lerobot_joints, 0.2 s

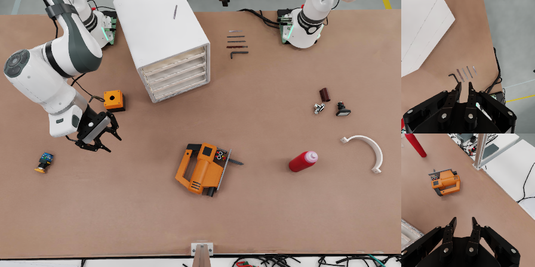R joints 4 12 15 -114 14 145 -44, 630 -281 257, 23 30 -93, 79 -61 0, 45. L joints -53 -11 -45 -139 -4 116 17, -41 129 209, 8 24 -97, -93 36 1, 23. Camera 868 15 1010, -34 -1 -94, 1 100 -1
{"right_j1.pos": 3.6, "right_j2.pos": 12.5, "right_j3.pos": 15.1, "right_j4.pos": -114.2, "right_j5.pos": 14.0, "right_j6.pos": 144.6, "right_j7.pos": -44.4, "right_grip.pos": 51, "left_j1.pos": -53.2, "left_j2.pos": -11.1, "left_j3.pos": -45.2, "left_j4.pos": -138.6, "left_j5.pos": -4.0, "left_j6.pos": 116.3, "left_j7.pos": 17.2, "left_grip.pos": 25}

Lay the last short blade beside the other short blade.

{"right_j1.pos": 3.6, "right_j2.pos": 12.5, "right_j3.pos": 15.1, "right_j4.pos": -114.2, "right_j5.pos": 14.0, "right_j6.pos": 144.6, "right_j7.pos": -44.4, "right_grip.pos": 50, "left_j1.pos": -52.8, "left_j2.pos": -10.8, "left_j3.pos": -42.4, "left_j4.pos": -125.8, "left_j5.pos": -1.7, "left_j6.pos": 106.3, "left_j7.pos": 33.3, "left_grip.pos": 26}
